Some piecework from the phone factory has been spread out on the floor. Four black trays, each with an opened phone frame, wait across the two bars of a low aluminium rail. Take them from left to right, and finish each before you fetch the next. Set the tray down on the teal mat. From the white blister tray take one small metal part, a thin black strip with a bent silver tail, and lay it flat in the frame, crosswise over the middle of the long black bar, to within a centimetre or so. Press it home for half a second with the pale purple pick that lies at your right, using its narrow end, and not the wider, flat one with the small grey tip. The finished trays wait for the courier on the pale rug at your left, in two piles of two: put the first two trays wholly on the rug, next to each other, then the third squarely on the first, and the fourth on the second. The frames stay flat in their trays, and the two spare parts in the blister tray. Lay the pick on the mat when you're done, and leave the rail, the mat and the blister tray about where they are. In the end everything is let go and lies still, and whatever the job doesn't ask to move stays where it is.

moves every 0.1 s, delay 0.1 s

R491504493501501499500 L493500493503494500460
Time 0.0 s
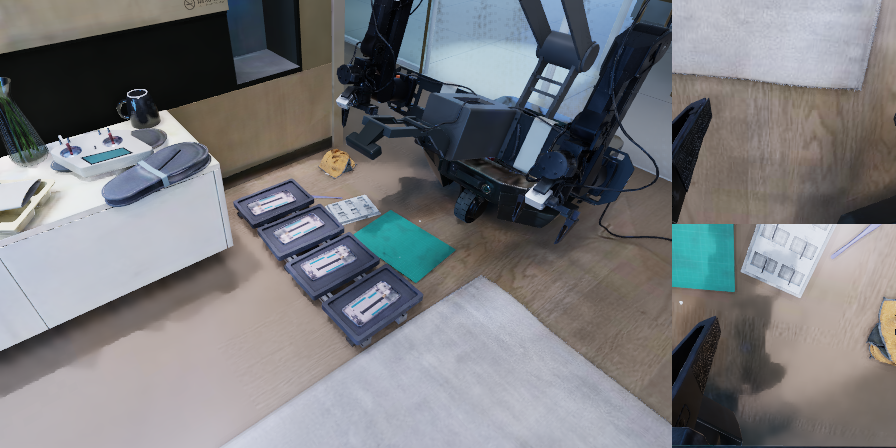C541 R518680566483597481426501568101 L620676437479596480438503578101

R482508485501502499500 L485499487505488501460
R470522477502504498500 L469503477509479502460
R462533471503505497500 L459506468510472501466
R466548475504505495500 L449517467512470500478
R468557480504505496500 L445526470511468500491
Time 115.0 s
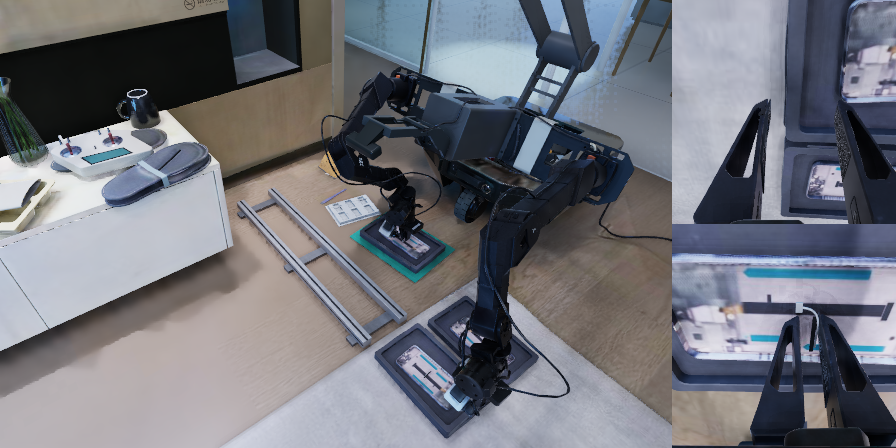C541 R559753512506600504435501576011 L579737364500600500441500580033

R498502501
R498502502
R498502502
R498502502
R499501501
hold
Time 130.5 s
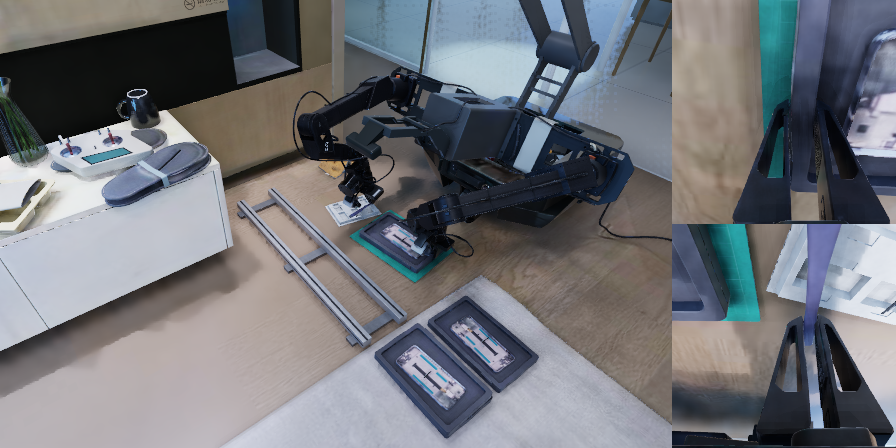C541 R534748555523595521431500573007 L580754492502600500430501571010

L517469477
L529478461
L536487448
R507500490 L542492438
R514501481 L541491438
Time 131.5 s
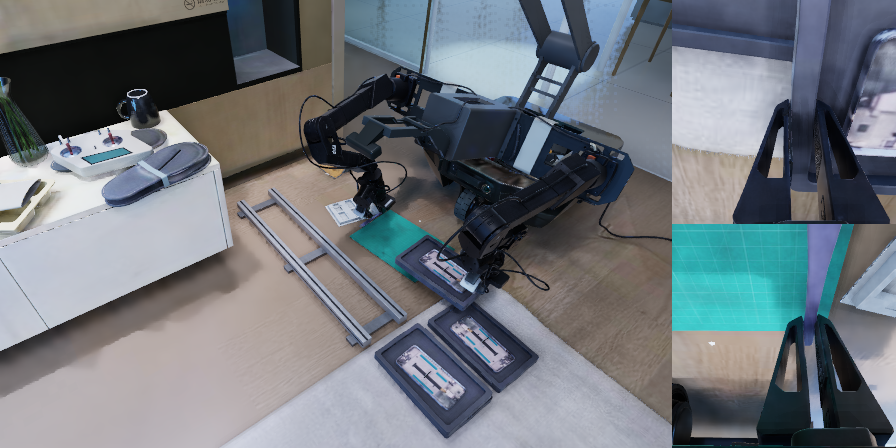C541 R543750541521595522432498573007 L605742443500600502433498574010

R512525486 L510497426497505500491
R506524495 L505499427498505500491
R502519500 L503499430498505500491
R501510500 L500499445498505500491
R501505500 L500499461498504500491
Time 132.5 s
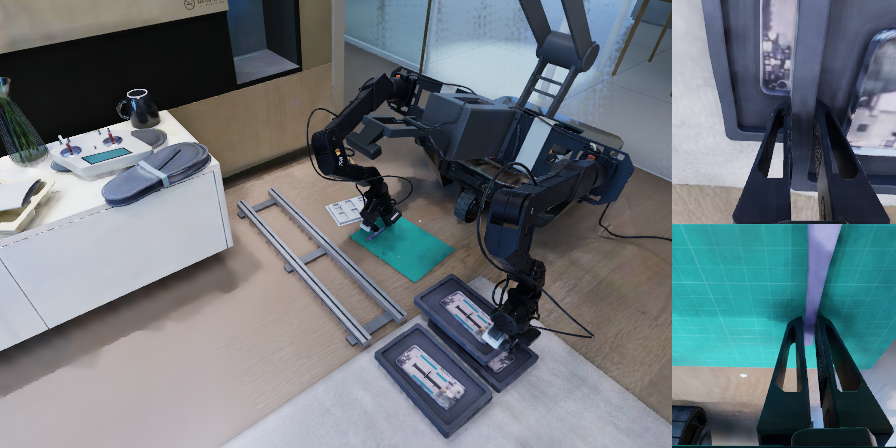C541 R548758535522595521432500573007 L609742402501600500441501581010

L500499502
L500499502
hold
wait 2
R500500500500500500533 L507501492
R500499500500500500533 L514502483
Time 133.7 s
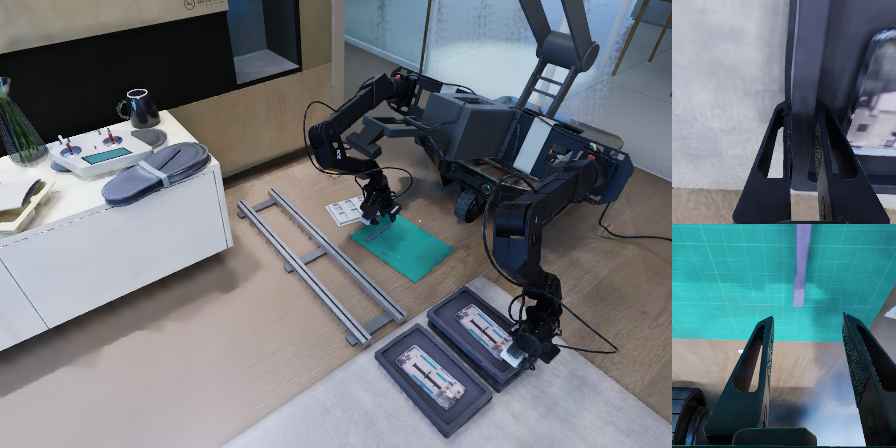C541 R546750537522595521432500573039 L617744391501600500441501580010

R459468511494507507500 L501516499
R463476512495506506500 L500509500
R470483511496505505500 L499505499
R484491507498503503500 L500502499
R493496504 L499502499
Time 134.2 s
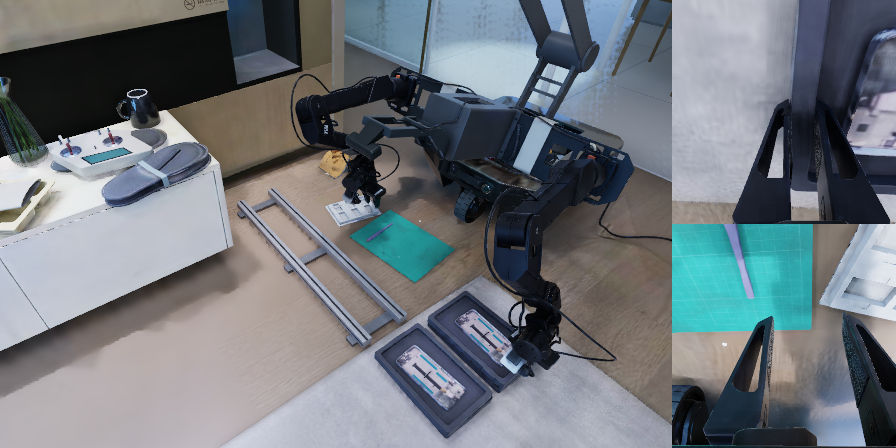C541 R532738540516598511438501579039 L618749391501600501441500580010

R498499501 L499502499
hold
hold
hold
hold
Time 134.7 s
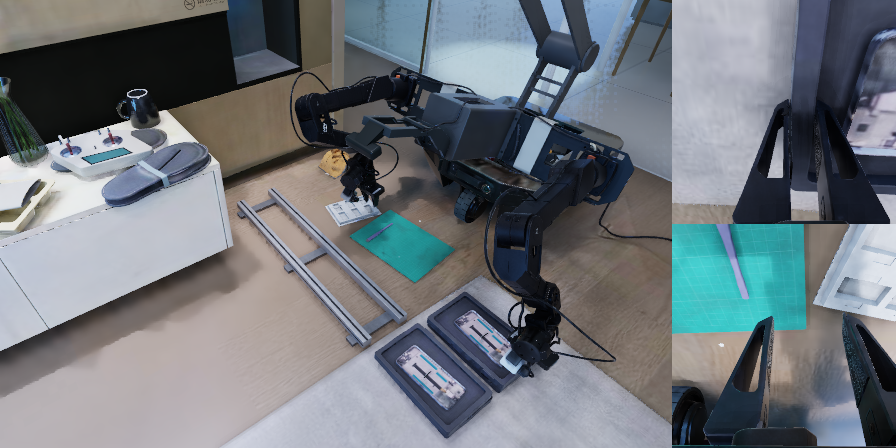C541 R531738541515598511439501579039 L618749391501600500441501580010

hold
hold
L500499500500500500525
L500499500500500500525
L500486500500500500518
L501474500
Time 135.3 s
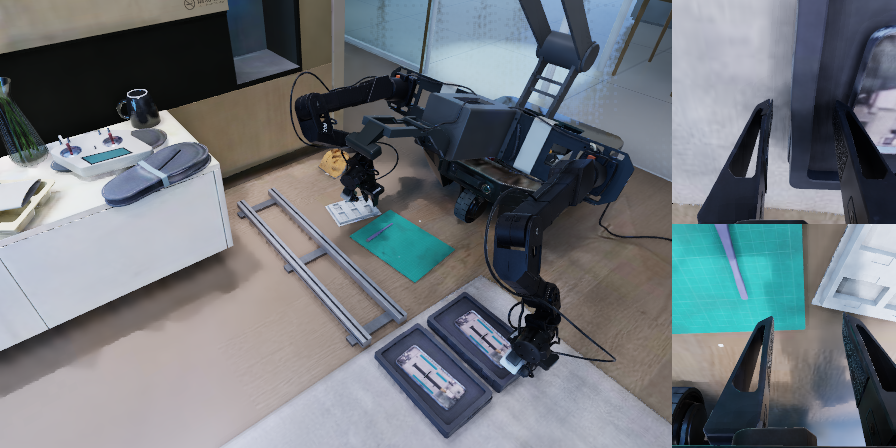C541 R531738541515598511439501579039 L618749391501600500441500580032

L501467499
L502467499
L502479501
L502491500
L503498501
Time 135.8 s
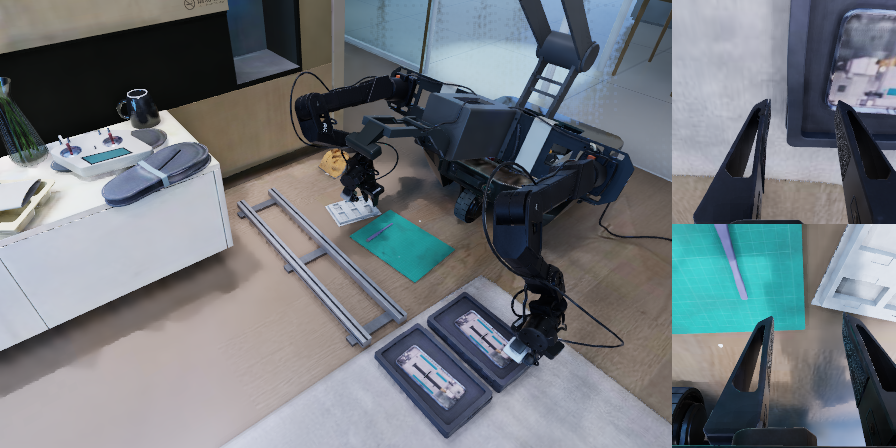C541 R531738541515598511439501579039 L616737390500600500441500581033

L504499501
L504499501
L503499502
L503499501
hold
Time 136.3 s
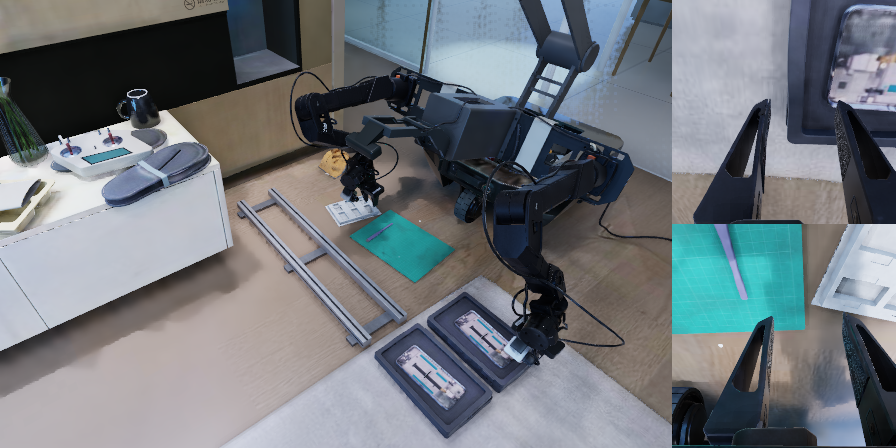C541 R531738541515598511439501579039 L617737391500600500441500581033

hold
hold
hold
hold
hold
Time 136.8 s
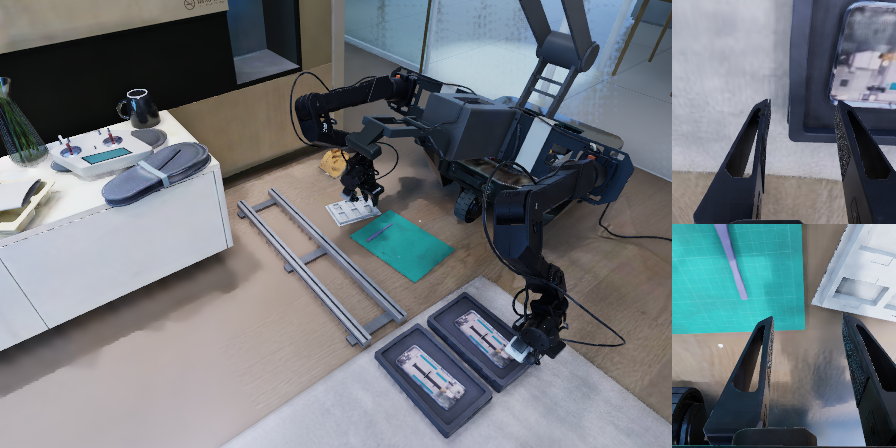C541 R531738541515598511439501579039 L617737391500600500441500581033

hold
hold
hold
hold
hold
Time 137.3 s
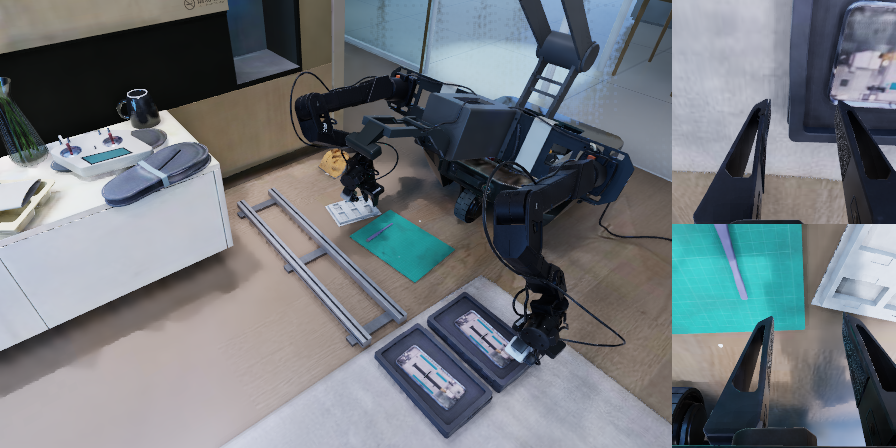C541 R531738541515598511439501579039 L617737391500600500441500581033

hold
hold
hold
hold
hold
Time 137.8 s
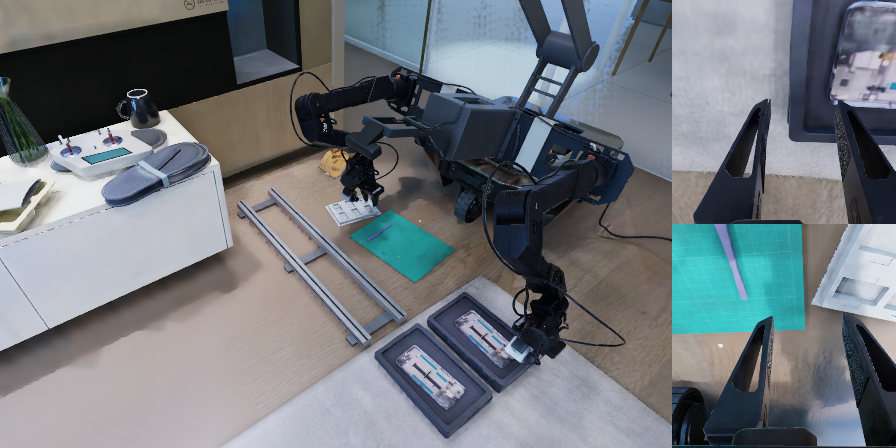C541 R531738541515598511439501579039 L617737391500600500441500581033

done
